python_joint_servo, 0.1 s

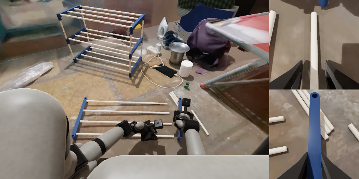R joints 21 -4 6 -98 -5 31 4, 525 -227 52, 72 -17 -67, -22 -97 0, 19. L joints -5 16 -42 -72 -21 1 -46, 404 -66 16, -1 -70 -71, -100 1 1, 35. Torso joints 11. Base. Camera 65 60 747, 69 -1 -72, 0 -100 1
right.servo_j([0.367, -0.077, 0.102, -1.717, -0.086, 0.538, 0.071])
right.gripper.move(0.019)
left.servo_j([-0.086, 0.282, -0.730, -1.253, -0.368, 0.023, -0.801])
left.gripper.move(0.035)
torso.move(0.011)
base.move(0.000, 0.000, 0.000)

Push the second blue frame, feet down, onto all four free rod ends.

right.servo_j([0.367, -0.077, 0.102, -1.719, -0.086, 0.538, 0.069])
right.gripper.move(0.000)
left.gripper.move(0.033)
